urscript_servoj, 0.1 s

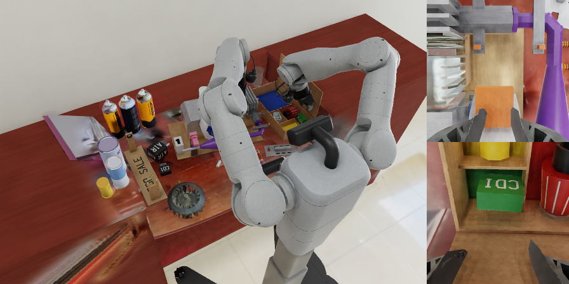R joints -135 58 112 -95 32 34 67, 418 -350 120, -5 -42 -90, 100 -3 -4, 52. L joints 147 93 -135 -55 -68 24 -73, 491 -50 207, -2 -12 -99, -98 20 -1, 24. Camera -363 525 1178, 57 -31 -76, -48 -88 0
servoj([-2.3587, 1.0093, 1.9564, -1.6589, 0.5648, 0.6003, 1.1676]) # right
rq_move(93) # right
servoj([2.5652, 1.6222, -2.3559, -0.9675, -1.1871, 0.4273, -1.2809]) # left
rq_move(182) # left

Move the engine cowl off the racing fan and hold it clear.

rq_move(94) # right
rq_move(180) # left
